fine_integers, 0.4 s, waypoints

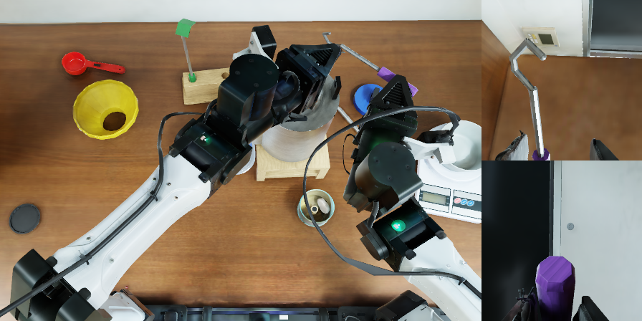R 349 -197 356, 94 -34 1, 0 -1 -100, 15. L 382 -91 384, 67 -72 -16, 12 -11 99, 35. Camera 30 33 898, 35 1 -94, 1 -100 -1
34918,-19704,35598,-10277,14549,-14733,1494,38223,-9054,38381,16394,6570,5412,3510

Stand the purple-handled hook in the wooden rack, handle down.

35101,-19058,36815,-10214,14383,-14616,0,38063,-8821,37673,16505,6604,5405,3386
